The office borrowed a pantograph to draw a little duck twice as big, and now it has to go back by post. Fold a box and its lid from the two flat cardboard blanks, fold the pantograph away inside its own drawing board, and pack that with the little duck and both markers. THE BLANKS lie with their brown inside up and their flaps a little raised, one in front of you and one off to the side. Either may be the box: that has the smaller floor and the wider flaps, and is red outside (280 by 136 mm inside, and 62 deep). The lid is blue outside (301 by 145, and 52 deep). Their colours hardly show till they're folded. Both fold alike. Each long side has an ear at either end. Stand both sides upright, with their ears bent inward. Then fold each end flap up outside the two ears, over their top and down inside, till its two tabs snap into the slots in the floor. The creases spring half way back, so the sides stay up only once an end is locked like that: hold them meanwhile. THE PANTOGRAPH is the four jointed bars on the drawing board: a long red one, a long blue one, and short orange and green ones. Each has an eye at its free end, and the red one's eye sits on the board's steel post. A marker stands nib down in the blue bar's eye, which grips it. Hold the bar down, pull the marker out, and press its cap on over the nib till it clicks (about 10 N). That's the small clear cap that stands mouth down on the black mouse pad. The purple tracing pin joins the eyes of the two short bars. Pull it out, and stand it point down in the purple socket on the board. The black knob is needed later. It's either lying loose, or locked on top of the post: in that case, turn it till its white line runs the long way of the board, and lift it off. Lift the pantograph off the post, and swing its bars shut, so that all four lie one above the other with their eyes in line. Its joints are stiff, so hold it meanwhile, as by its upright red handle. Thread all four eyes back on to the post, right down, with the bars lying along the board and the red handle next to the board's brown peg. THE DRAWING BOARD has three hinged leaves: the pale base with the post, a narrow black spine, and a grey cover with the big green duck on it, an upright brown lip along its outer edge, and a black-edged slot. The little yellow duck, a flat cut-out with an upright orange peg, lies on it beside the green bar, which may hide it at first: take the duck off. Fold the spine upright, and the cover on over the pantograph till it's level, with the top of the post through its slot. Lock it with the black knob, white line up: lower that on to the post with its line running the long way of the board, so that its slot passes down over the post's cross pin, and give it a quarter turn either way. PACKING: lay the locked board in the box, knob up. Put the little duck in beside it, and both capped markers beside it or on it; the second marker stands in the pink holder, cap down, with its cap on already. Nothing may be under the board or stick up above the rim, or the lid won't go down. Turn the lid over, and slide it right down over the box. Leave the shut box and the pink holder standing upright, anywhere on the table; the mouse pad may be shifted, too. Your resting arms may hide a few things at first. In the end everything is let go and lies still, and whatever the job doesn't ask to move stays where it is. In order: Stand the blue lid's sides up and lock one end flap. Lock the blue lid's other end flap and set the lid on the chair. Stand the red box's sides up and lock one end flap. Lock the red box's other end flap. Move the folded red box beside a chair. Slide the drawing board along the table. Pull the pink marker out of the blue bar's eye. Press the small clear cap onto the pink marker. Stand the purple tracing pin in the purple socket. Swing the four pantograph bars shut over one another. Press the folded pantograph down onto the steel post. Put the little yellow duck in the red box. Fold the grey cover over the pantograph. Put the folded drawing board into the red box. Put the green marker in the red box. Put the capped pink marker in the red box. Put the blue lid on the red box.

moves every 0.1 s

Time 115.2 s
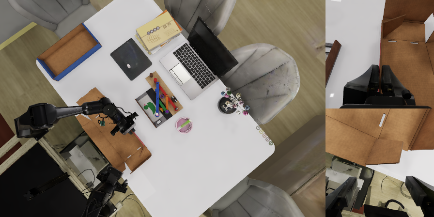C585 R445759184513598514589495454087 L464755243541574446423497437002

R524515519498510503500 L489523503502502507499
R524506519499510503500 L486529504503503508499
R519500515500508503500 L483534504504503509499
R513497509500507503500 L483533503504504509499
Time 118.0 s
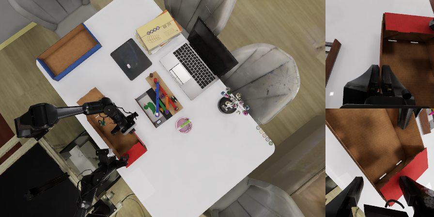C585 R450750212531590531592463516066 L464755243539575447423496437002

R492498500497485511508 L490529504503501505499
R494503502494484508500 L490529503503501505499
R495507504492481506496 L489529503502501506499
R496513503490477504493 L489529503502502506499
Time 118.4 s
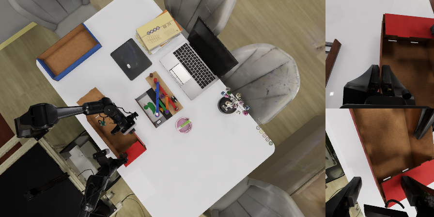C585 R447750212516594531587472540068 L464755243539575447423496437002

R498518500488476503495 L488529503503502506499
R504522494487471497500 L488530504503502506499
R510526487487467491500 L488530505503502506499
R512525483487469491507 L488531506503502506499
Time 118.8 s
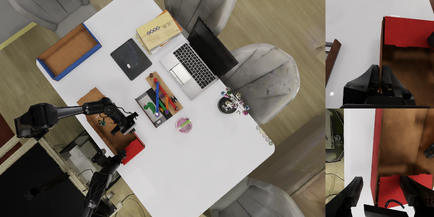C585 R448752212511595529562471572067 L464755243539575447423496437002

R512523481487473493507 L487531506503502507499
R512522479486476494511 L487531506503502507499
R512522479486477495508 L488531505503501506499
R513520481488479494508 L488531506503501506499
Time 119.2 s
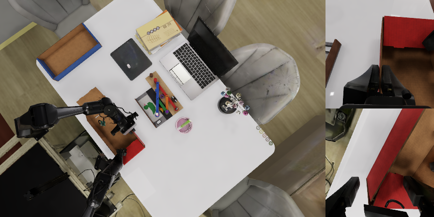C585 R451754210512596526531472591079 L464755243540575447422496437002

R514517484490479493500 L488531506503501507499
R515515486492480493505 L487531506503502507499
R516514488493480492500 L487531506503502507499
R516512495495482491493 L491522505502501504499
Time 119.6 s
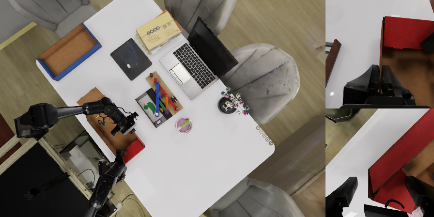C585 R455756208515596525500475597084 L464755243539575447422496437002

R517510503497485490491 L495513503501500502499
R512509507498493494485 L497507502500499501499
R507510508498500498485 L498502501499499500499
R503510508499505502485 L500497500498499499499
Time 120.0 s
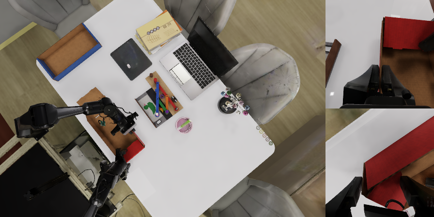C585 R457757210519594528484475596064 L464755243539575447422496437002

R502510508499507503485 L502492499497498498499
R505513499491507502485 L502492499497498498499
R509517489482506502485 L503493500498498498499
R508514489484506501485 L502493500498498498499
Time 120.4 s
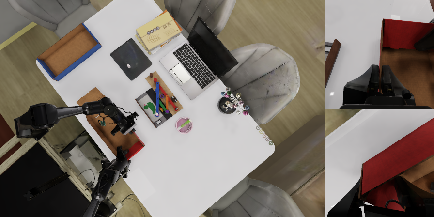C585 R458759211518596520484483597042 L464755243540575447423496437002

R506510491489506501485 L503493500498498497499
R504508492494506501485 L503494500498499497499
R503507493496506501485 L502493500498499498499
R502506495497507501485 L502493500497498498499
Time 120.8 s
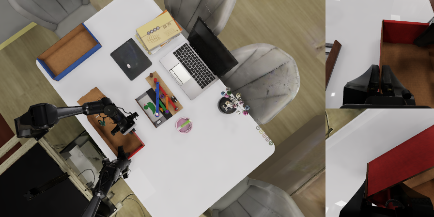C585 R459760209518597514484489598022 L464755243540575447422498438002

R502505496497507501486 L502493500497498498499
R502505497498507502488 L502493500497498499499
R502505498499507502489 L502493500497497499499
R502505498499508502493 L502493500497497499499
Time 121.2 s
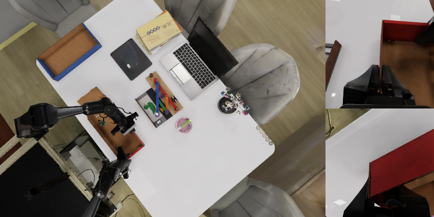C585 R459760209518597513481490598017 L464755243540575447422498438002

R502505499499509502493 L502494500497497499499
R502505499499509502534 L502493500497497499499
R502505498499510502534 L502493500497497499499
R503505499499509502523 L502494500497497499499
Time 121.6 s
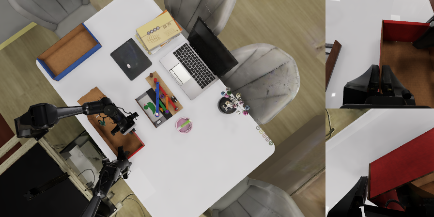C585 R458760209518597513484490598047 L464755243540575447422498438002

R503504499499507501505 L502493500497497499499
R503504499499507501500 L502493500497497499499
R503503499499507501500 L502493500497497499499
R503503499499506501500 L502493500497497499499
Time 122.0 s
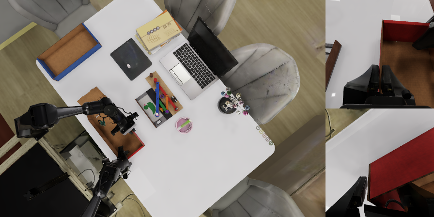C585 R458760209518598513485490598049 L464755243540575447422498438002

R503467500500503500500 L502493500497497499499
R502431502501500500500 L502494500497497499499
R502438500 L501494501
R501465497500503501500 L501495501
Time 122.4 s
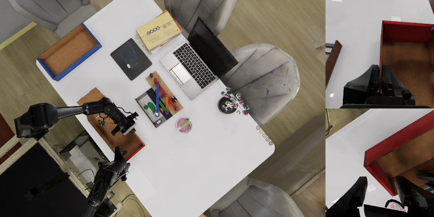C585 R459744211519597516480487597049 L464755243541574447423497436002

R501492495498505502500 L500495501
R502500496498506501500 L500495501
R503500497499506501500 L500495501
R503500498499506501500 L500495501
R503500498499506501500 L500495501
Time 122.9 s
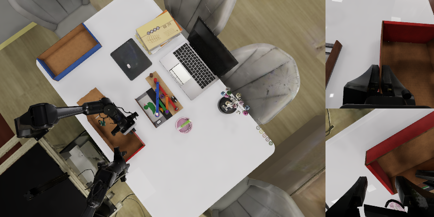C585 R458743210518597516480488597049 L464755242542574446423497436002

R503500498499506501500 L500495501
R503500498499506501500 L500495501
R503500498499506501500 L501496501
R503500498499505501500 L501496501
